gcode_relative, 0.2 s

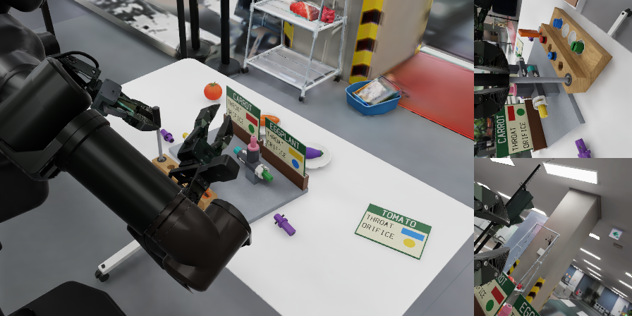R 435 -105 256, 87 42 24, 42 -41 -81, 35. L 359 69 169, 58 -60 -55, 72 70 0, 18. Camera -183 -805 890, 53 56 -64, 73 -69 1

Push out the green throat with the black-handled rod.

T1 G91 G1 X0.0 Y0.0 Z0.0 A0.0 B0.0 C0.0 S35.9
T2 G91 G1 X-0.1 Y-0.6 Z-6.3 A0.0 B0.0 C0.0 S0.0
